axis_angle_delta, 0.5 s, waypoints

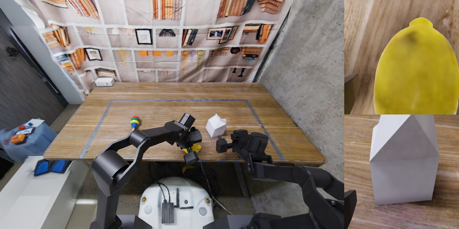R 384 -250 83, 90 18 -40, 19 -98 -1, 86. L 345 -67 30, 16 -45 -88, -97 -22 -7, 86. Camera -3 30 641, 70 1 -72, 0 -100 -1

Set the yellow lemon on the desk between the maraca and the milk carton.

right rotation: 0.60 0.75 0.28 0.1; gripper: 8.6
left position: 0.1 -0.1 -0.1; rotation: -0.31 -0.45 -0.84 0.3; gripper: 3.5
